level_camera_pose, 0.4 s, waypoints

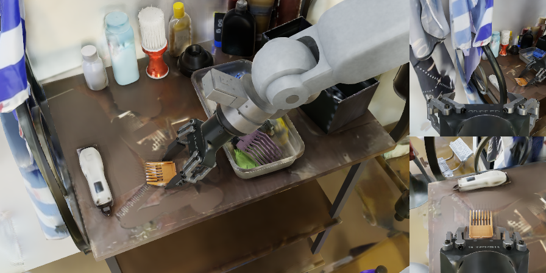R -69 694 426, -64 77 -9, -15 0 99, 57. L -289 468 200, 3 56 83, 100 3 -6, 102. Camera 703, 0 81 59, 100 0 0
R483673357436577491485500599057 L428617300503556583600503494102

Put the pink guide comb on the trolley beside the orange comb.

R495656358441580508508496600057
